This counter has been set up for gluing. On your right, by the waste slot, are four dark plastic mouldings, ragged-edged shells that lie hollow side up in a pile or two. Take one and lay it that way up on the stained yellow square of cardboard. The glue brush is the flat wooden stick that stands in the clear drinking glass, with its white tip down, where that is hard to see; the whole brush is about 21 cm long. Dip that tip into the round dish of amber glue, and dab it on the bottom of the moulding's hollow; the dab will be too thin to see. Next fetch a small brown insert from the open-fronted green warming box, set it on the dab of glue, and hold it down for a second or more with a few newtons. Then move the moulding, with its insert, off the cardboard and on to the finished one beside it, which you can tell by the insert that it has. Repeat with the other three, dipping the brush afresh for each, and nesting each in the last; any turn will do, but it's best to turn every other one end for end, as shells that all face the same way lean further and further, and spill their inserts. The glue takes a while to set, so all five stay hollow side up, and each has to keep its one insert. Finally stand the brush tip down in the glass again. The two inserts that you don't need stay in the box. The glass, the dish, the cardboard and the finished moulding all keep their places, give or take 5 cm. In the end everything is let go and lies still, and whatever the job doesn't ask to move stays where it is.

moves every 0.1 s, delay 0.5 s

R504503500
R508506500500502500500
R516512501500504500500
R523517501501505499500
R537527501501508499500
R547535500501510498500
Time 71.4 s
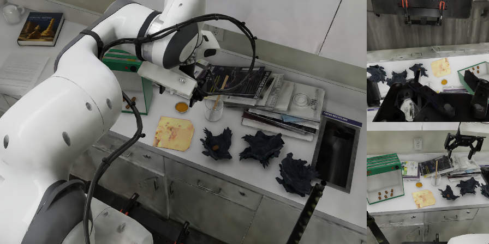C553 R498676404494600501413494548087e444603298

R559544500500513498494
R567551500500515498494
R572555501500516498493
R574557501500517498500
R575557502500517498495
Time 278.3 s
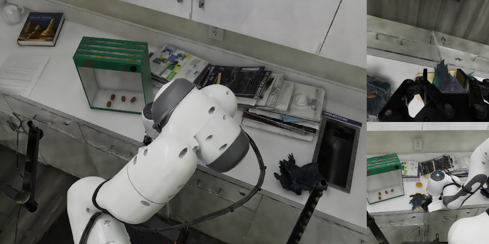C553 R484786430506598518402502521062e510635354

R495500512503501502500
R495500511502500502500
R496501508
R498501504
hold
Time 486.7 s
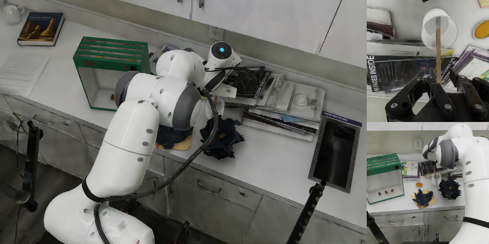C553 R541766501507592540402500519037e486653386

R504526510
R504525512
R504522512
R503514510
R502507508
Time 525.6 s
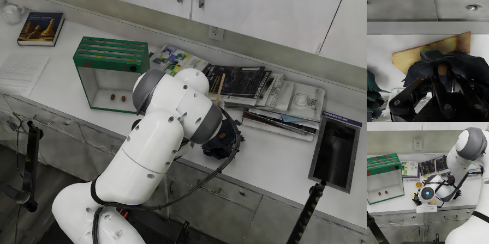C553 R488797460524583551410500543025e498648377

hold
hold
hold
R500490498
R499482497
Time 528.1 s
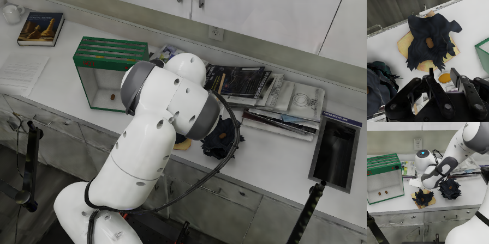C553 R491772468510598519426494567040e496635369

R495522517496483510500
R494528515497490506500
R492529510497495503500
R491527506497496502500
R495520503497497500500
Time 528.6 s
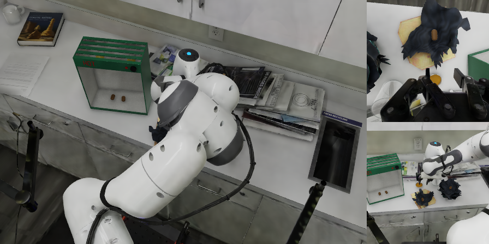C553 R496773475485598512408482536054e512650365

R499513501497497499500
R502508499497498498500
R503505498497498497500
R502505497497498497500
R502505497497498497500
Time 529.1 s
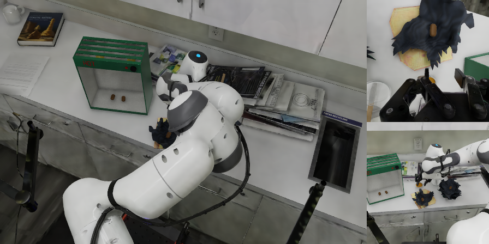C553 R494781479476596510407474527056e515662368

R502505497497498497500
R502504498498498498500
R501502499
hold
hold
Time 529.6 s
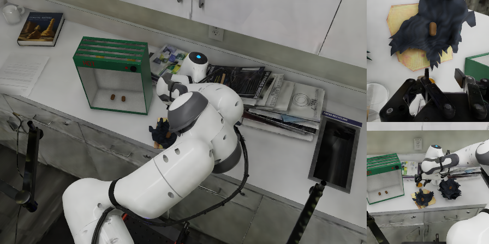C553 R494782480475596510407474527056e515664369

hold
hold
hold
hold
R500507500500503500500
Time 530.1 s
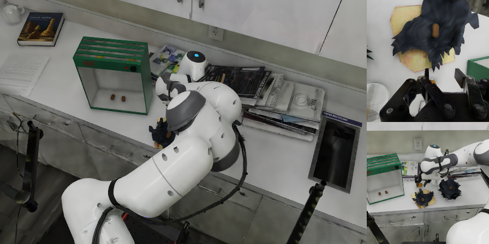C553 R494783479477597507406476525056e514664370

R501514500500505500500
R500521500500507500500
R499525503500509500500
R496524506501508500500
R495521508502506500500
R495518509502505500500
R496515509502504500500
R497510508502504500500
R498505507502504500500
R499502507502504500500
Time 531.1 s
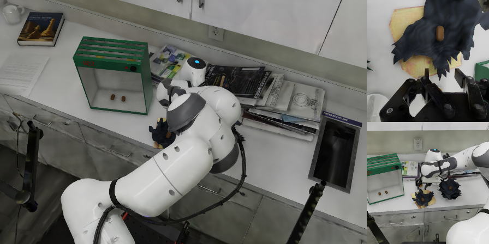C553 R495791477477597506407477530056e514668371

R499500506502504499500
R499500506502504499500
R498500505502504499500
R498500504501503500460
R498500501500502500460
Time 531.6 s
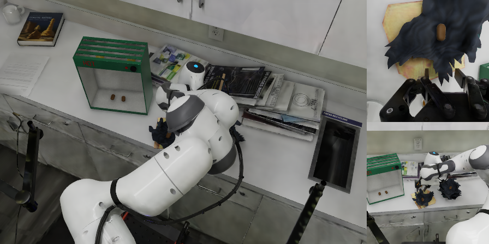C553 R494796478477597506408476530056e513671372

R499500500500501500460
R500500500500500500460
R501500499500500500466
R501500499500500500468
R501500499500500500469
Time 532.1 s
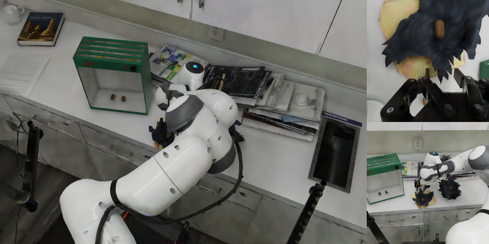C553 R493796480478597508408476532049e513672373

R501500499500500500469
hold
hold
hold
hold
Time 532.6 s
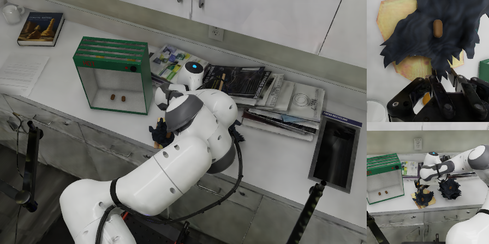C553 R493796480478597508409476533031e513671373

R500491495
R499482492
R498465492
R496448492
R497434491499504500490
R498427487498508500490
R503426479497518500490
R507427473496526500490
R512437468496530500490
R514445467497530500490
R512460469498528500490
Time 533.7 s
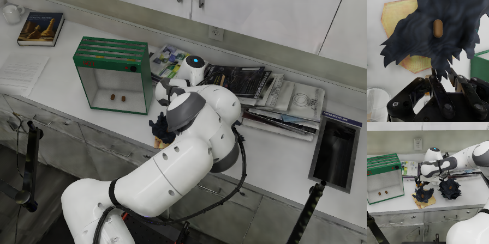C553 R494784482478597512410475535031e514664370

R510470472498525500490
R512478471499528500490
R516483470499531500490
R523487467499535500490
R527489464499537499490
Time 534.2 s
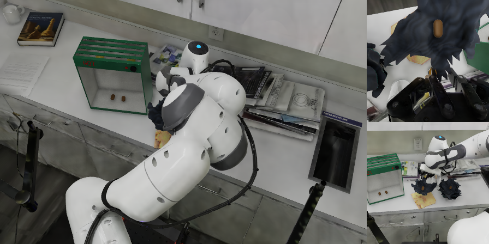C553 R500763477483597517426476563031e513646360

R529490464499537499490
R529490463498538499490
R528490464498538499490
R527490466499538499490
R525490468499537498490
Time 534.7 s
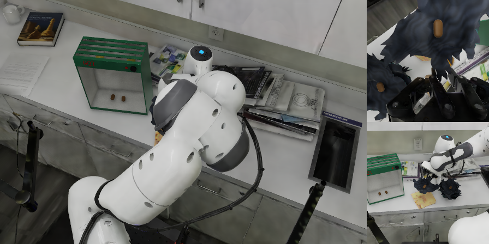C553 R508758469490597522456475586031e510636354

R523490469499536499490
R522490470499533499490
R522490471499531499490
R526491467499532499490
R529493464499534500490
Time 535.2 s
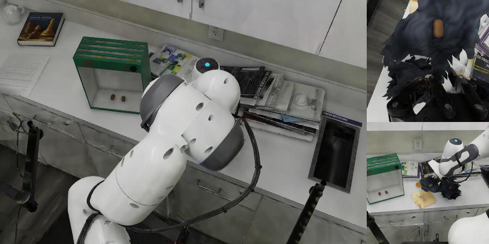C553 R523759456502597524502476597031e505627350

R531493462499536500490
R532494461499536500490
R526497467499534500490
R519501472499531501490
R509510481499521501490
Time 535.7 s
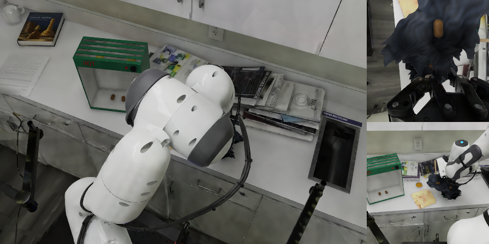C553 R537758445513597519543477587031e499622349

R502517486498512501490
R495521493498505501490
R492525499
R490521503
R491516505
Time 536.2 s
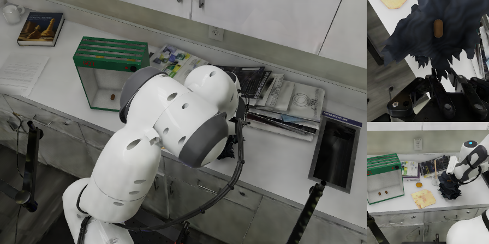C553 R552757431521597513576475561031e496619348

R492510506
R494506507
R494505507
R494505507
R494505507
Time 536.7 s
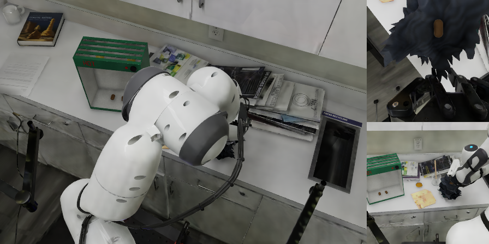C553 R553763427522597509581476554031e497621350

R496504505
R498503504
hold
hold
hold
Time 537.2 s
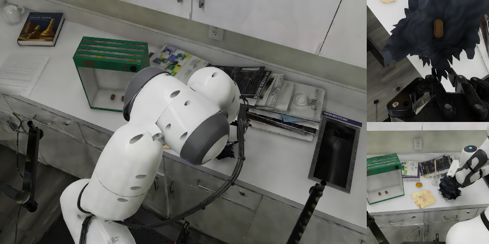C553 R552764428522597510580476555031e498621350

R500499498
R500499497
R500499497
R500499497
R500499497
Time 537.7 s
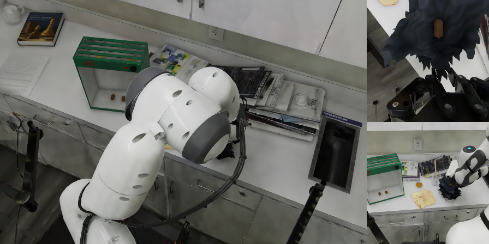C553 R551765429521597510580477555031e498622351

R500499498
R499499498
hold
hold
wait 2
R501504500
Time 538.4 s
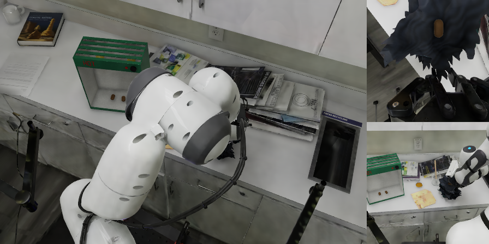C553 R552765429521597510580477555031e498622351

R502510500501499500490
R502514501
R503517501
R503517502
R503516504
R502515506
R502514507503499499490
R502511508503499499490
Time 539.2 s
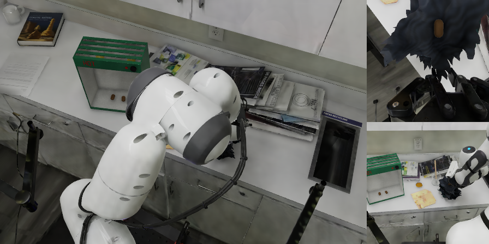C553 R551766428521597509580477556031e499623351

R502508508
R502506508
R503505508
R503505508
R503505508
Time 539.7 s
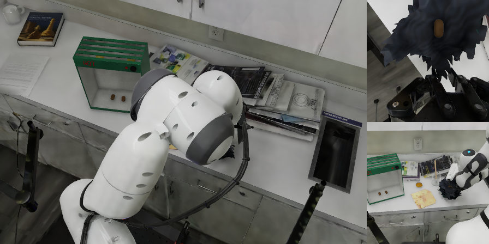C553 R551770427521597508580478556031e500625352

R502505506502500500514
R501504504501500500513
R500502502501500500513
R500500501500500500508
hold
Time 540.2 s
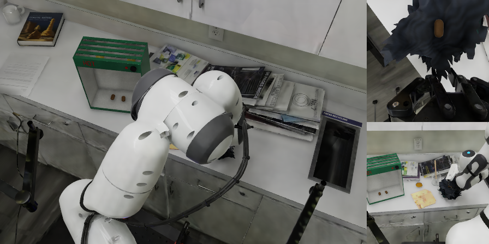C553 R552771427522597509579477556031e501625353

hold
hold
hold
hold
hold
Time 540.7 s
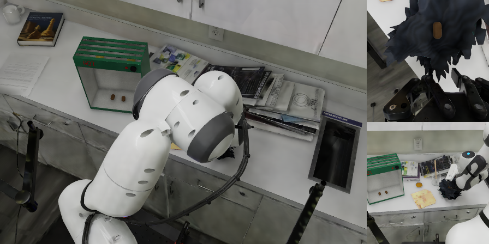C553 R552772429522597511579476556043e501626354

hold
R498491497
R496483496
R492470493
R488459489
R481450477499500501515
R474445466498499501515
R468443456498498500528
R464442449497498500520
R466448449497498500525
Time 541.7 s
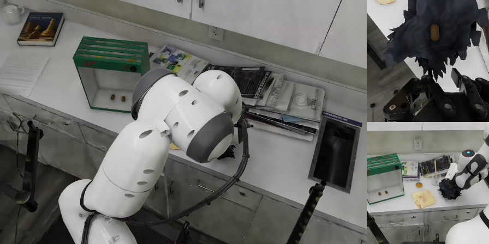C553 R552769430522597512579475555044e499625353

R469454452497498499520
R477466460497498498514
R483475468497499498505
R489485476497499499500
R494491483
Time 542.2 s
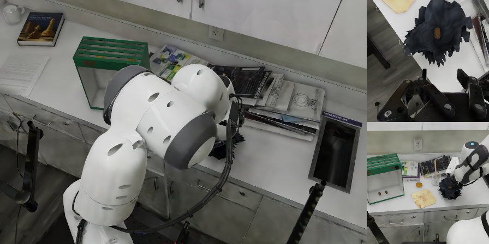C553 R544752424520597513580476555069e489613343

R497494487
R499496490
R499496491
R499496492
R499495493
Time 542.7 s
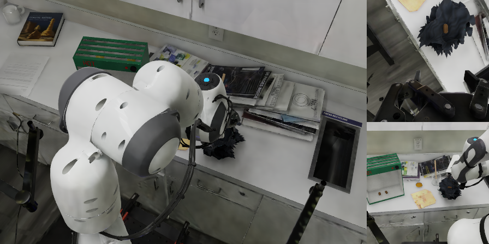C553 R537742415521597512580475555088e474605335

R499496495
R499497497
R499499499
hold
hold
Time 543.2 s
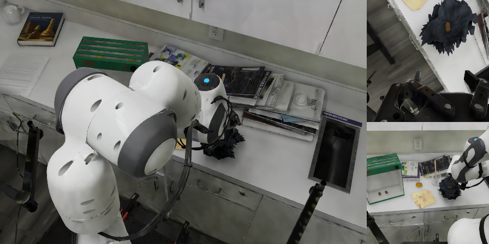C553 R537742414521597511580476556088e473604334

hold
hold
hold
hold
hold
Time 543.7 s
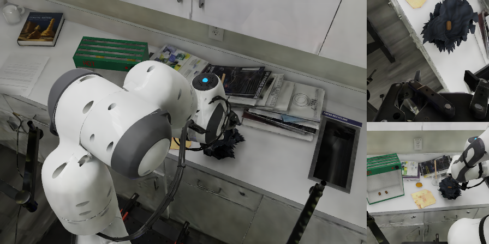C553 R536741412522597510579476556088e471604334

hold
hold
hold
hold
hold
